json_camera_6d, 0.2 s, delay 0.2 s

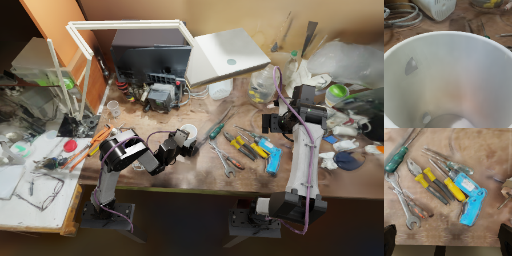R 318 -6 812, 0 11 99, 100 3 -1, 90. L -23 50 1060, 53 -49 69, 83 46 -31, 85. Camera 986, 1 -55 -84
{"right": {"position": [0.318, -0.006, 0.812], "rotation": [0.035, -0.993, 0.111, 0.999, 0.034, -0.005], "gripper": 0.090}, "left": {"position": [-0.023, 0.050, 1.060], "rotation": [0.168, -0.739, -0.652, 0.831, 0.463, -0.310], "gripper": 0.085}}

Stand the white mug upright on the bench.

{"right": {"position": [0.318, -0.006, 0.812], "rotation": [0.035, -0.993, 0.111, 0.999, 0.035, -0.005], "gripper": 0.090}, "left": {"position": [-0.021, 0.053, 1.062], "rotation": [0.147, -0.729, -0.668, 0.825, 0.463, -0.323], "gripper": 0.090}}
